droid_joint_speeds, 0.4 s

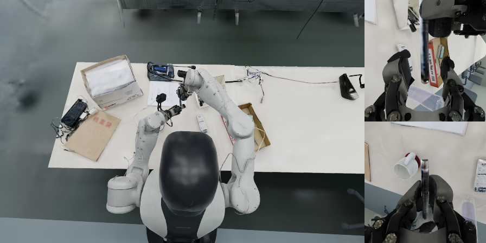R joints 14 -84 -8 -47 33 35 71, 548 19 264, 6 35 -93, 6 -94 -35, 11. L joints 67 -89 -76 -114 41 40 -67, 475 16 260, 58 -63 -51, 3 -61 79, 45. Camera 50 2 1277, 31 0 -95, 2 -100 0

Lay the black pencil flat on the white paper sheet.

[0.01, 0.00, -0.03, 0.00, 0.03, -0.01, -0.01, 1.00, 0.00, 0.00, 0.00, -0.01, 0.00, 0.00, 0.00, 0.63]
